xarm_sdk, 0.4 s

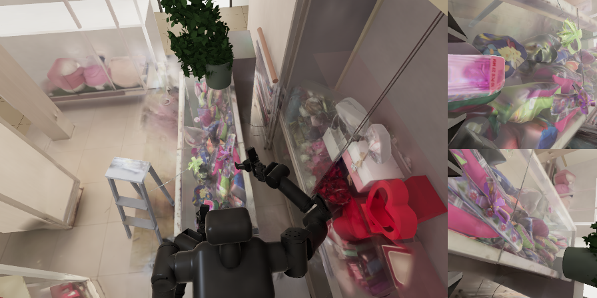R 596 -135 100, 77 35 -53, 42 -91 1, 106. L 312 93 14, 75 -12 -65, -16 -99 0, 85. Camera -114 11 1312, 54 -3 -84, -9 -100 -3
right.set_servo_cartesian([595.8, -134.8, 100.3, 179.3, -58.1, 25.3])
right.set_gripper_position(849)
left.set_servo_cartesian([311.6, 93.1, 14.4, -179.6, -49.4, -9.6])
left.set_gripper_position(681)

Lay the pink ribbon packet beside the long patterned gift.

right.set_servo_cartesian([595.9, -134.6, 100.6, 179.3, -58.1, 25.4])
right.set_gripper_position(850)
left.set_servo_cartesian([313.0, 92.7, 15.7, -180.0, -49.5, -9.3])
left.set_gripper_position(265)
